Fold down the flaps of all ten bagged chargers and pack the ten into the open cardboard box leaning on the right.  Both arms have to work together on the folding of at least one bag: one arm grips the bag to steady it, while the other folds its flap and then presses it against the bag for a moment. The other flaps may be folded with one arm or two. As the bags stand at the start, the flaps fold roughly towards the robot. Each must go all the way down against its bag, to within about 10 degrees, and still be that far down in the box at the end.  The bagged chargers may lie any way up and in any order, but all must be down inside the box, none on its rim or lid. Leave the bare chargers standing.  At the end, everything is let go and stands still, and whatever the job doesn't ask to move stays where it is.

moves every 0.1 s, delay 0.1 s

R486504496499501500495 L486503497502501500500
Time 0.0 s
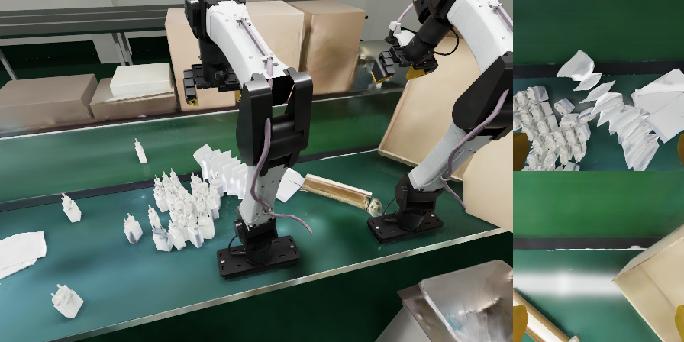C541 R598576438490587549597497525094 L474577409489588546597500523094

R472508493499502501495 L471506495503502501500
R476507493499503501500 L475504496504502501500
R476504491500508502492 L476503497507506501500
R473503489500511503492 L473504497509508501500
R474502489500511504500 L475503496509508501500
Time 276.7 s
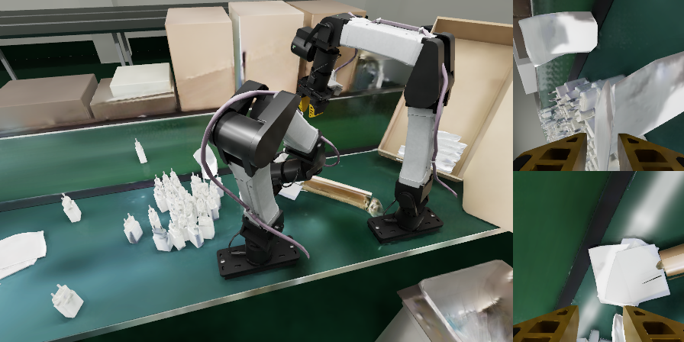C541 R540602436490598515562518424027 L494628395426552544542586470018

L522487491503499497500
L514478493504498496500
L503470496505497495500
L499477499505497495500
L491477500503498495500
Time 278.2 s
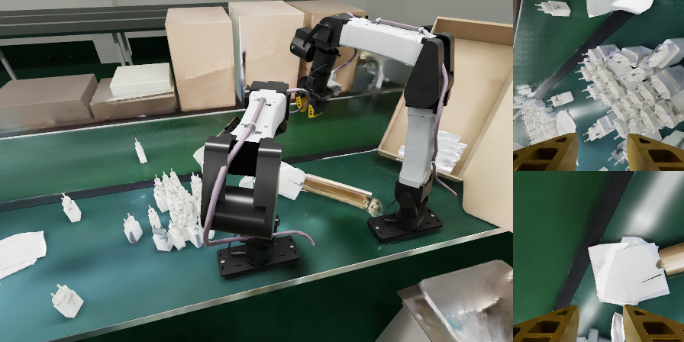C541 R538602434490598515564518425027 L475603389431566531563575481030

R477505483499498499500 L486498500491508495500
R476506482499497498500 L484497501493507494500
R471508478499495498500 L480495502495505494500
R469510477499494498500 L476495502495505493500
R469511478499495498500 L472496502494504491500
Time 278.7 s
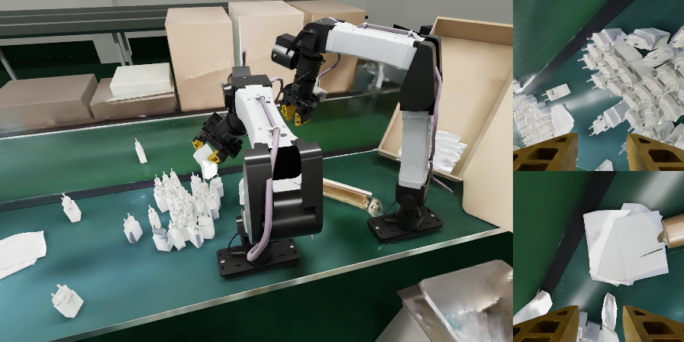C541 R527603425490599513570516431027 L465601387436573525569569478030

R476509483499496499500 L477498504494505492500
R476510482499496499500 L475498505495506491500
R474511481500496499500 L471498504496505490500
R471514479499495498500 L466497504497503491500
R472516479499495498500 L468498505498504491500
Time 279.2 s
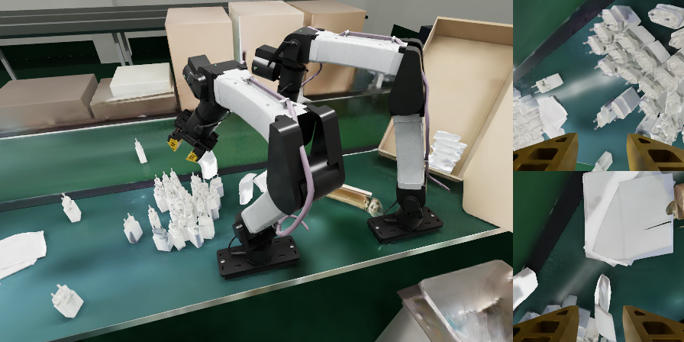C541 R516607415491599510577514438027 L452600385444581516578558478030

R475515483499496499500 L471499505498504491500
R477513484500496499500 L472500504499504492500
R478512487500496500500 L475501503499504492500
R479512488500497500500 L477502502499503493500
R481512490500497500500 L479501502499503494500
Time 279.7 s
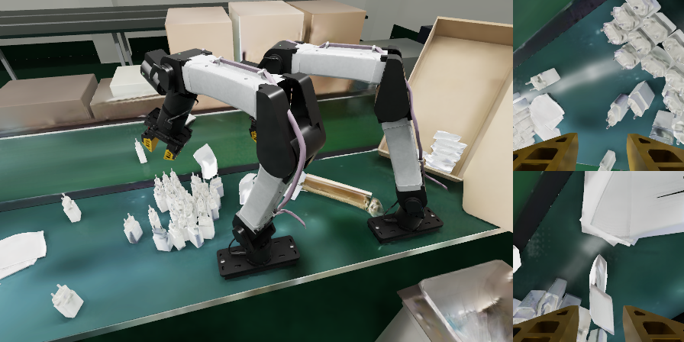C541 R506612406493599508582511444027 L438599384452587512585549480030

R482511490 L480501502499503494500
R483511491500498500500 L481502501499503495500
R484510492 L482502502500503496500
R485511493 L483503501500503497500
R485511493500500500500 L482502501500503497500
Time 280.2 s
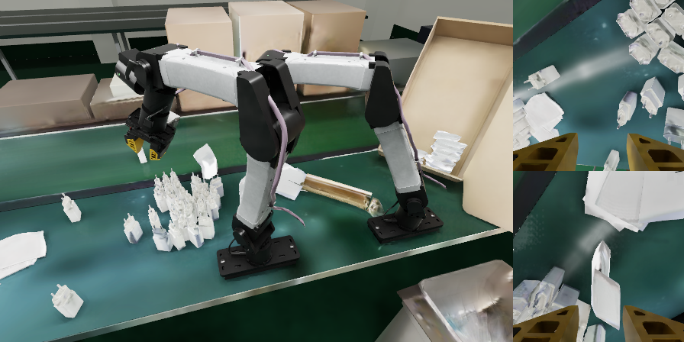C541 R500616402493599507585510448027 L430600384457590509588544480030

R489508496 L488502501500503497500
R490508496 L488503501500503498500
R490507497 L489503501501503498500
R489508496 L488502501501503499500
R491507498 L490502502501504499500
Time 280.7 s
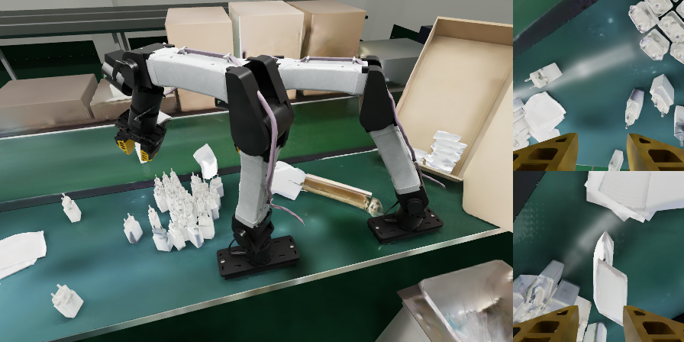C541 R497618399493600507585510449027 L425600383459591508589542481030

R492507498 L493501504501504499500
R492507498 L495501504501503499500
R491508497 L496501504501503500500
R491508497 L497502503501503499500
R492507499 L497502503501503499500
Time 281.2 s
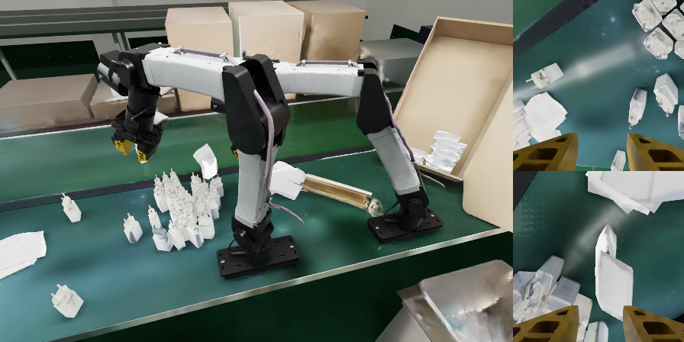C541 R495620397493600507585510449027 L424600383459591508589542480030

R494505501 L497502503
R496504502 L498500502
R496503502 L499499501
R496503502
R497503501
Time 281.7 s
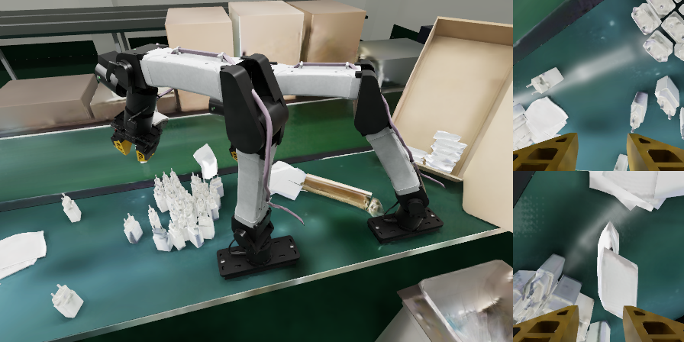C541 R494621397493599507585510448027 L424601384461591510589541478030

R499503501
hold
hold
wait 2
R499508498500498500500
R497515495500497500500
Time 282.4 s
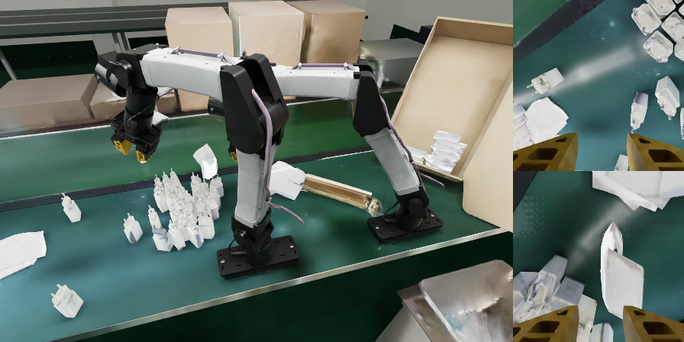C541 R493622397493599508585510448027 L424601384461591510589541478030

R502521494499497498500
R507523494499497496500
R509521496499498497500
R509517496499498498500
R510513496499498498500
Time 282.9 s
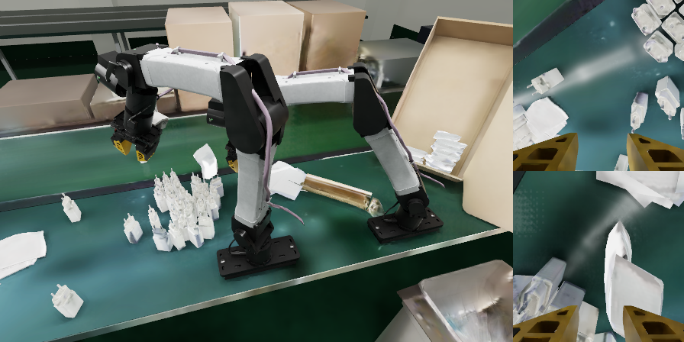C541 R491629396491599508585512449027 L424601384461591510589541478030

R509509496
R508506496
R506503497501498502500
R505499497
R507497497501498503500
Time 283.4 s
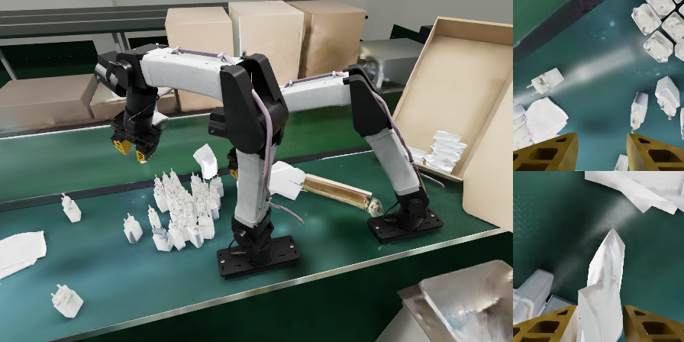C541 R492636396492599508585510449027 L424601384461591510589541478030

R505494498502498505500
R505492499502498504500
R505490499503498505493
R504491499504498506493
R505489499503498505500
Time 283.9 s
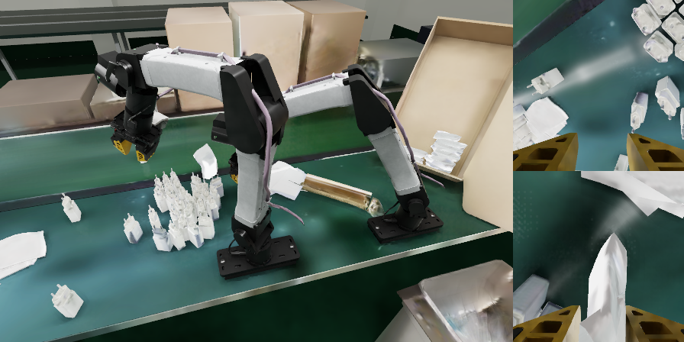C541 R492640396488599509585515449023 L424601384461591510589541478030

R506487499502499503500
R506486500
R505486500
R505486499
R504486499
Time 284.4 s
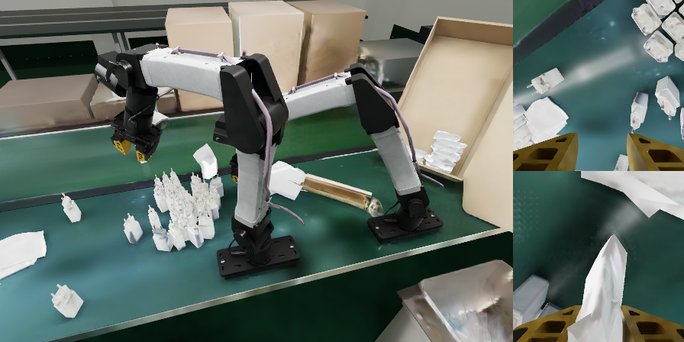C541 R492640396487599511585517450021 L424601384461591510589541478030

R503488500
R502493500
R502500499
R501502499
hold
